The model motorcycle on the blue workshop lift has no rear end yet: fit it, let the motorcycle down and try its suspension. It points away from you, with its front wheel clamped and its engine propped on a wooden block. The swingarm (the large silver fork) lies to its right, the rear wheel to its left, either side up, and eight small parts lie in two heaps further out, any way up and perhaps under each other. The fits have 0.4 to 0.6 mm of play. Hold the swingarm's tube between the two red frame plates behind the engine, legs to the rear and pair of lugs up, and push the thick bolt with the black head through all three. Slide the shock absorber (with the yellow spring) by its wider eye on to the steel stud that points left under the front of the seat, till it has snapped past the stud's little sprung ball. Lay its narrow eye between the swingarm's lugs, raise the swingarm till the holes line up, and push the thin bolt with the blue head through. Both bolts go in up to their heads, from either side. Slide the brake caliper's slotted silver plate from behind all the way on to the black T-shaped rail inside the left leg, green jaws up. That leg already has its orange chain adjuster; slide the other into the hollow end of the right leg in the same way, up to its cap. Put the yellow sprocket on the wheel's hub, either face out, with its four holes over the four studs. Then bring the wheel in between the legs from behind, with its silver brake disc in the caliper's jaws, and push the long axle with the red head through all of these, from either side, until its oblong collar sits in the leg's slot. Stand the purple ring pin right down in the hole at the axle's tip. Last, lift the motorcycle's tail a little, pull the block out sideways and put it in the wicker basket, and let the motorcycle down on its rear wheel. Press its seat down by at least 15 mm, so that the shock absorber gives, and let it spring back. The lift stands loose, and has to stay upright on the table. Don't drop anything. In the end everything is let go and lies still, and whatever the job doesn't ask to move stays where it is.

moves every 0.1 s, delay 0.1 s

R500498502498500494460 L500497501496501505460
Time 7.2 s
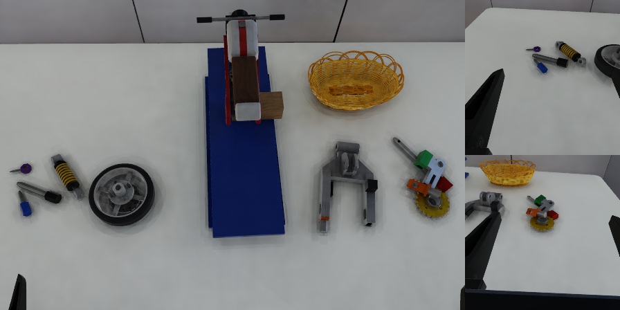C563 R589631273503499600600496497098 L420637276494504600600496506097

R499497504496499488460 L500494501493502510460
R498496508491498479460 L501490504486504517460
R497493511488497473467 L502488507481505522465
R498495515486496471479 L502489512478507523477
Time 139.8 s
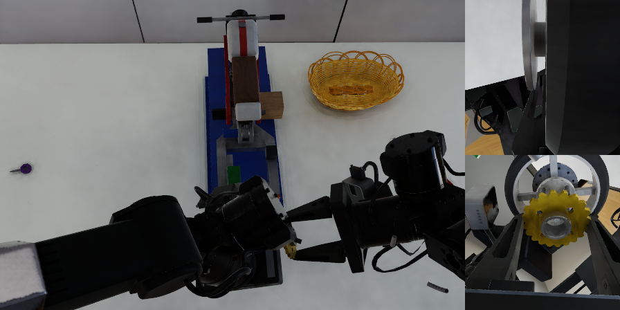C563 R519633288410543495536569438056 L513643277543590501590457505022

hold
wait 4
R498500500
R496501500
R495501500500501500490
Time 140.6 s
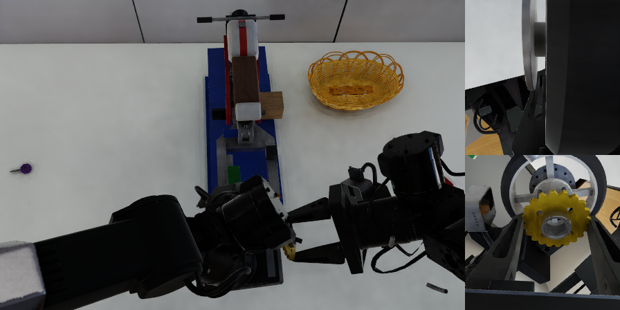C563 R519634288410543494537569437056 L513643277543590501590457505022

R495502500
R498502499
R500501499
R500501499
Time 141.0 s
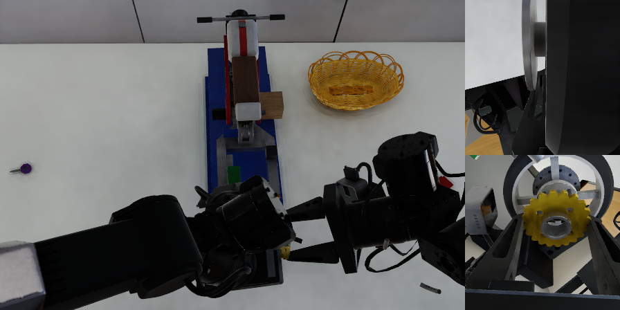C563 R517634288410543495536569437056 L513643277543590501590457505022

hold
R501502499498501500490
R501502499
hold
hold
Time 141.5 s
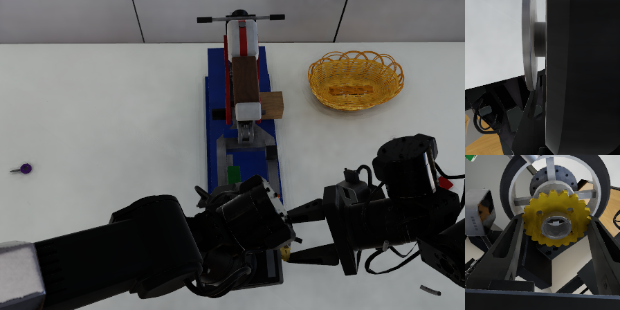C563 R517634288410543495536568436056 L513643277543590501590457505022

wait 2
R499500500
R497501500
R495502500
R495503499
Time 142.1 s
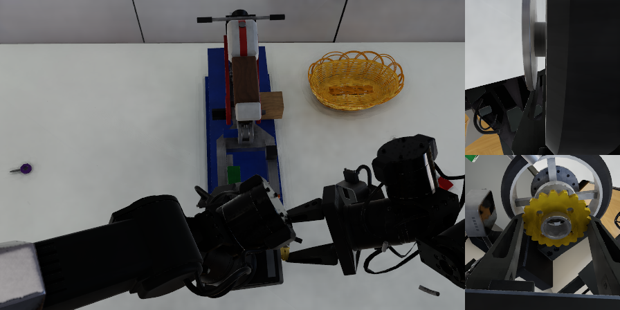C563 R517634288410542496535568436056 L513643277543590501590457505022

R495503499
R495503499
R497502500
hold
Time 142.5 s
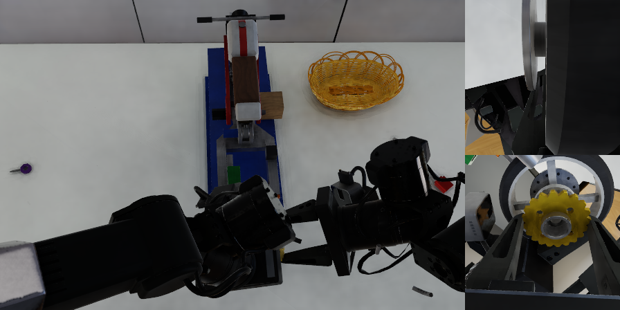C563 R515635288410542496535568436056 L512643277542591501591458505022

hold
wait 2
R497501500
R495502500
R495503499
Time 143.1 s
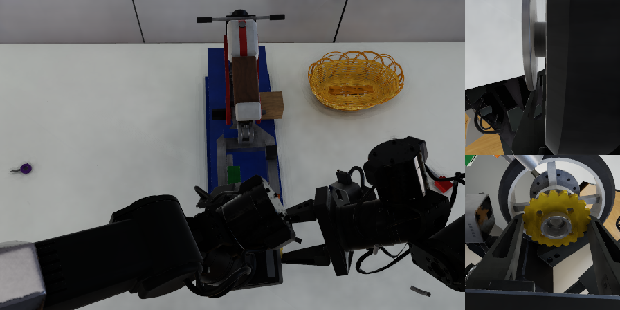C563 R515635288410542495535568436056 L512643277542591501590458505022

R495503499
R495502499
R495502499
R496502499
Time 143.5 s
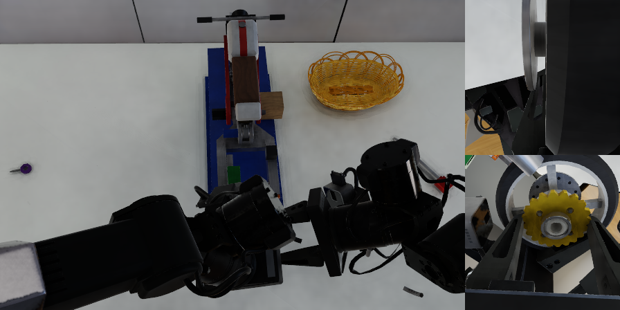C563 R513636288410543495535568436056 L512643277542591501590458505022

R496502499
R497502499
R498501499
L502499500
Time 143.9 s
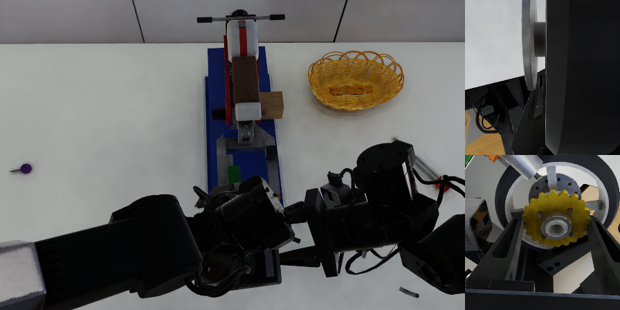C563 R512637288410542496535568436056 L512643277542591501591458505022

L502499500
L502499500
L502499500
L502499500
hold
hold
L502499500
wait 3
R500500499500499501514
R500500499500499501509
R500500500500500500507
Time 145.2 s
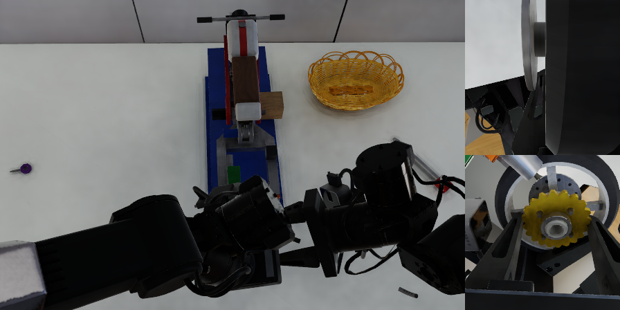C563 R511637288409542495535568436061 L513643277543590501590457505022

R502501502 L493504499499499503490
R502500502 L494504500499499503490
R501500502 L494503499
R505497501 L496502500
